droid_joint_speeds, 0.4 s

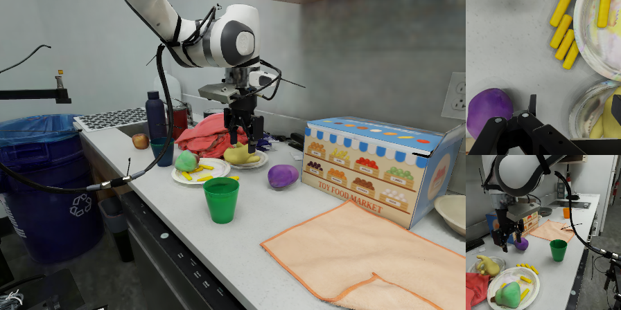R joints 4 24 10 -97 -4 122 22, 651 144 100, 1 2 -100, 14 99 2, 79. Camera 163 -340 351, 63 68 -37, 73 -69 -2

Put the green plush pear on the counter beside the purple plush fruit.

[0.14, -0.08, 0.09, -0.05, -0.04, -0.04, -0.02, 0.12]
